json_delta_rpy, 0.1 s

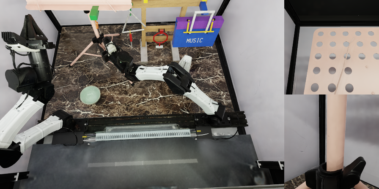R 391 195 221, 75 63 21, 64 -77 1, 44. L 232 338 520, 75 0 67, -1 -100 1, 0. Camera -189 -3 878, 38 -1 -92, -4 -100 -1

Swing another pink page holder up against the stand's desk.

{"right": {"grip": 0.47}}
